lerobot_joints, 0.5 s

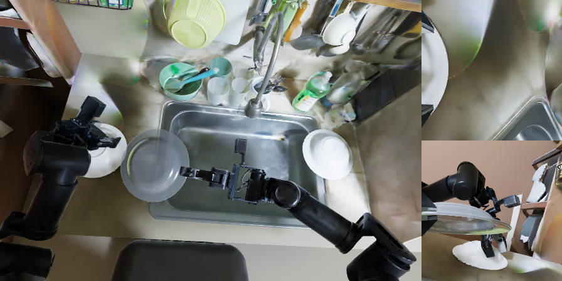R joints -31 -54 62 -109 -117 28 21, 336 7 143, 10 100 -1, 26 -3 -97, 4. L joints -10 26 -8 -116 -23 77 -60, 475 279 31, 49 -30 -82, -54 -84 -1, 81. Camera 150 3 847, 38 -8 -92, 7 -99 12
{"right_j1.pos": -31.3, "right_j2.pos": -53.8, "right_j3.pos": 62.3, "right_j4.pos": -109.4, "right_j5.pos": -117.4, "right_j6.pos": 27.7, "right_j7.pos": 21.4, "right_grip.pos": 4, "left_j1.pos": -9.6, "left_j2.pos": 26.5, "left_j3.pos": -8.4, "left_j4.pos": -116.2, "left_j5.pos": -23.1, "left_j6.pos": 77.0, "left_j7.pos": -59.9, "left_grip.pos": 76}

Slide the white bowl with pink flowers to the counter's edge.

{"right_j1.pos": -31.3, "right_j2.pos": -53.8, "right_j3.pos": 62.3, "right_j4.pos": -109.4, "right_j5.pos": -117.4, "right_j6.pos": 27.7, "right_j7.pos": 21.4, "right_grip.pos": 0, "left_j1.pos": 2.4, "left_j2.pos": 26.9, "left_j3.pos": -2.7, "left_j4.pos": -126.6, "left_j5.pos": -28.0, "left_j6.pos": 77.4, "left_j7.pos": -64.8, "left_grip.pos": 75}
